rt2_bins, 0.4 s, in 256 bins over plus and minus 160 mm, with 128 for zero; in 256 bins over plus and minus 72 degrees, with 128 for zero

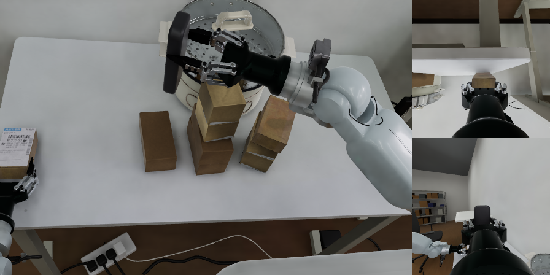R 496 121 437, 34 94 1, 94 -34 0, 62. L 499 469 42, 97 0 -24, 1 100 0, 70. Camera 8 202 915, 52 -19 -83, -11 -98 16

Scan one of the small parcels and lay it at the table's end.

0 128 128 128 128 128 128 189 128 128 116 128 129 128 4
